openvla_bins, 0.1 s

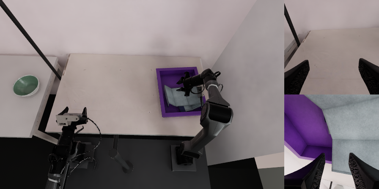R 223 -47 975, -47 20 86, -7 96 -26, 43. L -350 85 846, 1 -71 70, 100 2 1, 94. Camera 936, 2 -46 -89

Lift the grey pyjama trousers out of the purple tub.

128 127 130 125 126 131 113 128 128 128 128 128 128 255
